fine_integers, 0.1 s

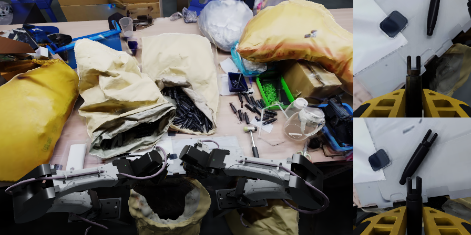R 139 -100 71, 31 27 -91, -30 -89 -36, 14. L 128 21 65, 24 -49 -84, -63 -73 25, 15. Camera -130 -25 922, 52 -4 -85, -8 -100 0
13902,-10047,7115,-27455,5019,-3768,1387,12787,2064,6457,25374,-8498,5596,1470

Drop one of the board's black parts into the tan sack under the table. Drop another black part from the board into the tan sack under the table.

8579,-5971,4810,-27084,3601,-3303,0,6838,6134,4015,25922,-5251,4650,0
